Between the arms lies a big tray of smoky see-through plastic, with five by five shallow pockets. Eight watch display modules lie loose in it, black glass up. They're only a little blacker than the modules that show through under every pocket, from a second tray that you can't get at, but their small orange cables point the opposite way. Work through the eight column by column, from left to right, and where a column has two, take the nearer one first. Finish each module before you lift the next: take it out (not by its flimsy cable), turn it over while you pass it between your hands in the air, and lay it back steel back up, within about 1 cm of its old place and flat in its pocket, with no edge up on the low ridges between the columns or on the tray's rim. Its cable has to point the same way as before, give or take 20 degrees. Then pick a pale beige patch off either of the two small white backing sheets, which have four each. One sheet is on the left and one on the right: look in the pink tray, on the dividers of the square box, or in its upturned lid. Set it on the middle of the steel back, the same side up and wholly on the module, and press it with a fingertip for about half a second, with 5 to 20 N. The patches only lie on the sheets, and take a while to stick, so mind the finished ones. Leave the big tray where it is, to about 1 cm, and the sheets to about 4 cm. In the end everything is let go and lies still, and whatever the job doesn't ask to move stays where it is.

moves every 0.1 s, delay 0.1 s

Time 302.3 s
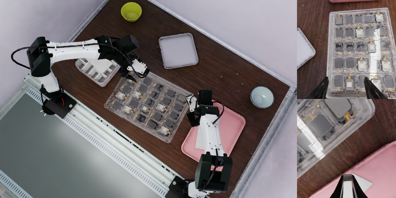C574 R557781310501599512592495539015 L489761355552581473448505414064

R490492527500482497500 L448491503497506502500
R489492527500482497500 L447492503497506502500
R489492527500482497500 L447493502496507502500
R490492526500483497500 L448494501496507502500
R489492528500481497500 L448495500495507503500
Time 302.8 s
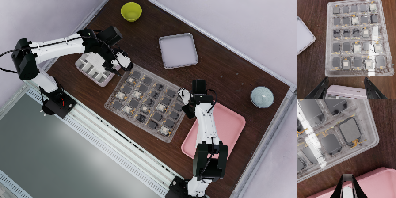C574 R552781320500599511581494559015 L472758361551582473447505415064

R488492530500480497500 L448495498495507503500
R490492525500482497500 L456496495495507502500
R489493524499482497500 L470497490495506502500
R490494521499483498500 L483498486495506501500
R492494520499485498500 L490499485494505501500
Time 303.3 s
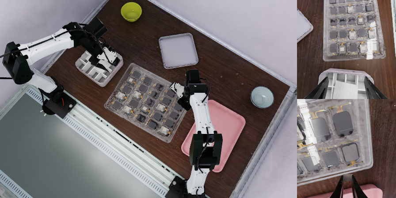C574 R547781330499600509565493575015 L458756365548583473445504416064

R493498516498487498500 L493499487494504500500
R495500511497489498500 L494499488495503500500
R496501510497491498500 L495499488495503500500
R498500506498493499500 L495499490496502500500
R499499503499496499500 L496499493497501500500
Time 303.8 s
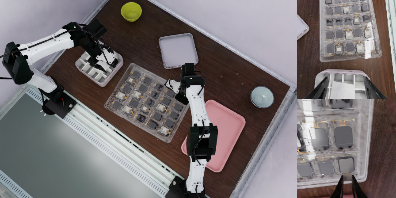C574 R543784336499600506553495584015 L456756363547583469443501418064

R501499501499498499500 L498498496
R500500503 L500499498
R500503503499499499500
R500503504
R500499504
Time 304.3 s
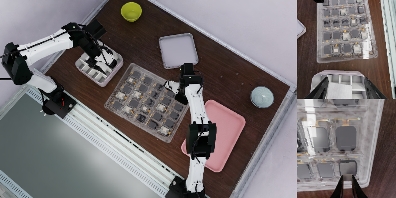C574 R543787335499600502551498586015 L455756362547582467442500418064

R501495505
R501493505
R501493505
R501493505
R501493505
R501493505
R501494504
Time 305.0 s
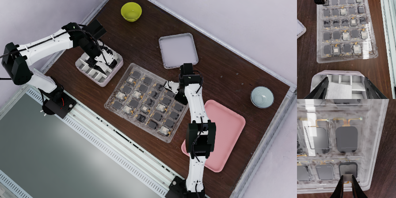C574 R543787336499600502550498586015 L455756362547582467442500418064

R501496502
R501497500
R501498500
hold
hold
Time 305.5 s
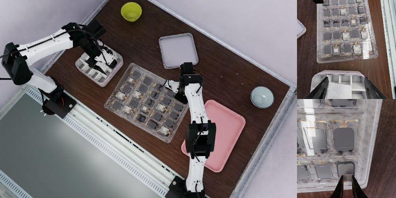C574 R543786336500600503550497586015 L455756362547582467442500418064

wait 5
R499501500499499500500
R498503500
R499504500
R499506499498499500500
R500506499
R500506499
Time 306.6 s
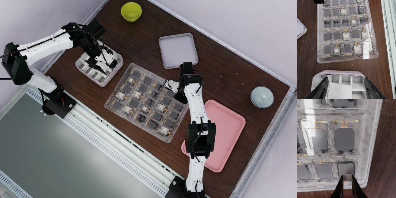C574 R543786336500600503550497586015 L456756362547582467442500418064

R500507500
R500507500
R500507500
R500507499
R500506499
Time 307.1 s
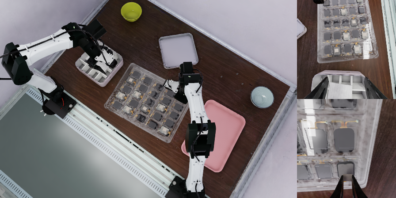C574 R543786337500600503550498587015 L456756362547582467442500418064

R500503499
hold
hold
hold
R500500500500500500514
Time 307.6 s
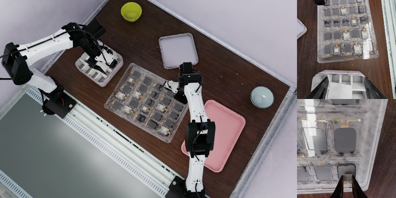C574 R543788336500600501550499587015 L456756362547582467442500418064

R500500500500500500508
R500500500500500500505
hold
hold
hold
